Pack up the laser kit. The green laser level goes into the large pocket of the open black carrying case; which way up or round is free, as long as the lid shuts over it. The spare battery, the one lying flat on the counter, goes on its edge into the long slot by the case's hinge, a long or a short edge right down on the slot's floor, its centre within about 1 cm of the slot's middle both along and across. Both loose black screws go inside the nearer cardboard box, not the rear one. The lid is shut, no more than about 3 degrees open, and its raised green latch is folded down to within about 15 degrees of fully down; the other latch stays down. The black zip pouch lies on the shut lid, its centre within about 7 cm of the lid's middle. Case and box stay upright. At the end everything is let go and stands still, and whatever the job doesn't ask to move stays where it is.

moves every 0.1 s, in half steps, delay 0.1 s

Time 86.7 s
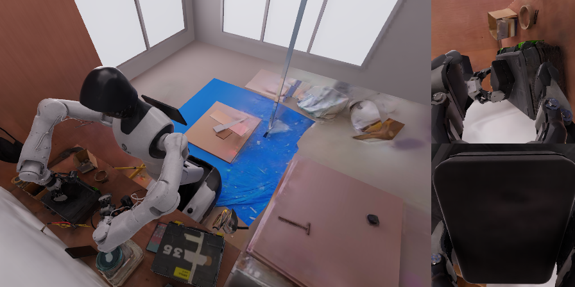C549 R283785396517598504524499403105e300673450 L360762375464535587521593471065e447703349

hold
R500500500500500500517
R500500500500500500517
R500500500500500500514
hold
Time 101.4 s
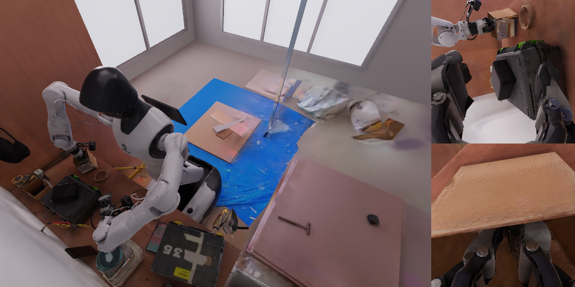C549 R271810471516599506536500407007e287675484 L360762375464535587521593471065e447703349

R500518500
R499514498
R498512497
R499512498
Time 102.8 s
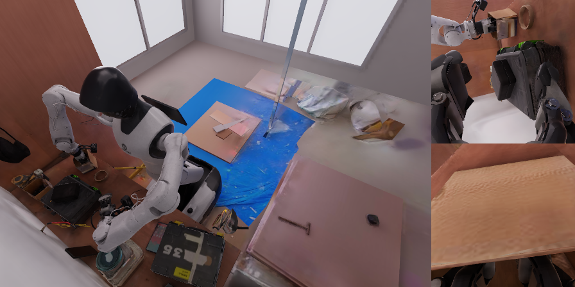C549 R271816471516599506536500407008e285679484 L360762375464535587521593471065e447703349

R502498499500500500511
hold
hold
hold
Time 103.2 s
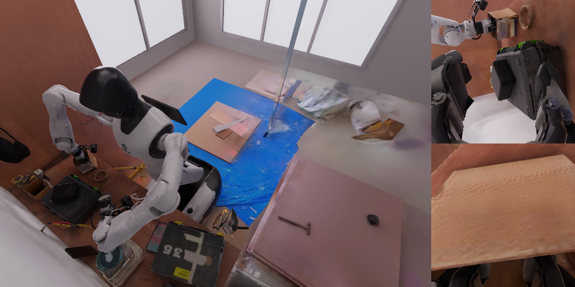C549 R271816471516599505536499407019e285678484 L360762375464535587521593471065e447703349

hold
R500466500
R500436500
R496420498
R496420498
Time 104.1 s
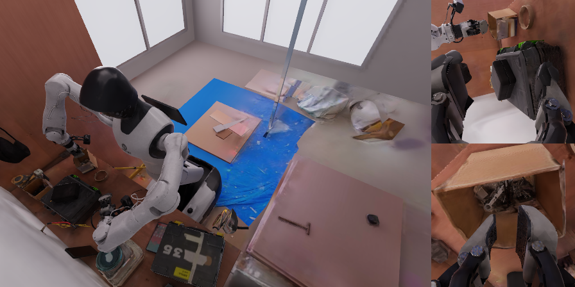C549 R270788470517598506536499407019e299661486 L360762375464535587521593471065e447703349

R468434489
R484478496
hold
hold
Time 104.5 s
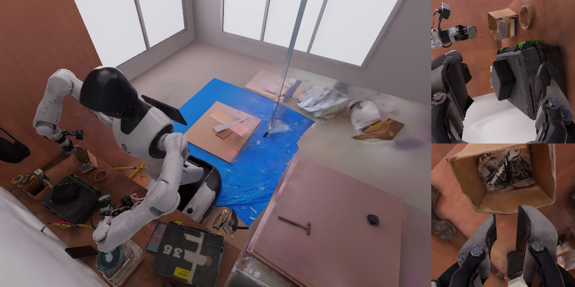C549 R266779468516599506536500407019e304657486 L360762375464535587521593471065e447703349

hold
hold
hold
hold
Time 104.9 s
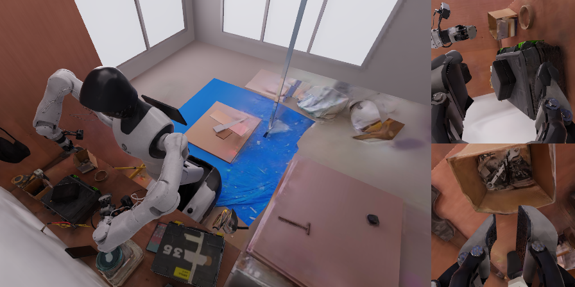C549 R266779468516599506536500407019e304657486 L360762375464535587521593471065e447703349

hold
hold
hold
hold
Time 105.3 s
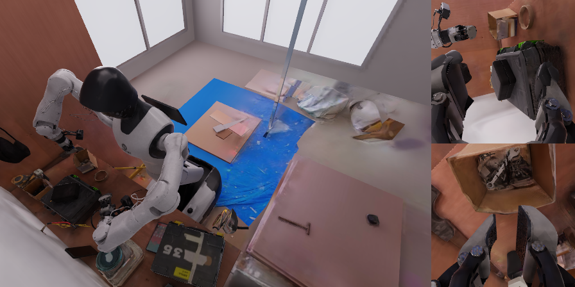C549 R266779468516599506536500407019e304657486 L360762375464535587521593471065e447703349

hold
hold
hold
hold
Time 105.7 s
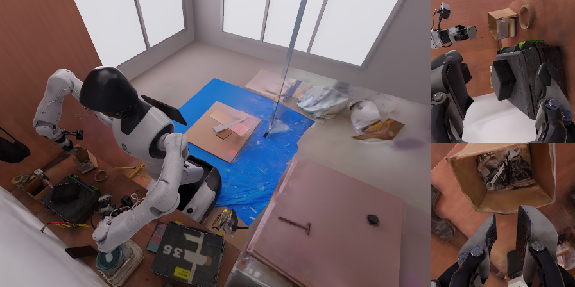C549 R266779468516599506536500407019e304657486 L360762375464535587521593471065e447703349

done
